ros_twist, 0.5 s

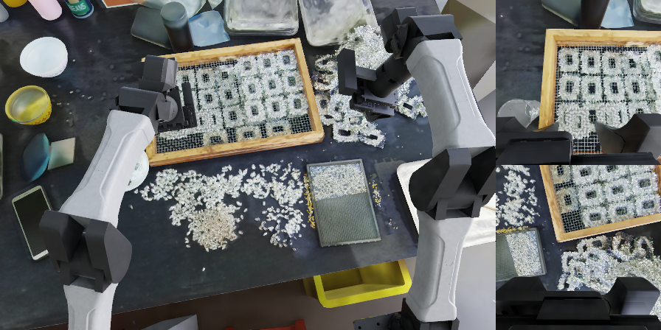R 472 -357 82, 6 26 -96, 97 -24 0, 45. L 538 110 35, 50 -1 -87, -1 -100 1, 74. Camera 144 -8 763, 34 -5 -94, -18 -98 -1

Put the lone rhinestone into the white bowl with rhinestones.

right_twist: {linear: {x: -0.009, y: 0.017, z: -0.015}, angular: {x: -0.07, y: -0.13, z: 0.12}}
right_gripper: {position: 0.029}
left_twist: {linear: {x: -0.018, y: 0.004, z: 0.053}, angular: {x: 0.00, y: 0.02, z: -0.01}}
left_gripper: {position: 0.074}
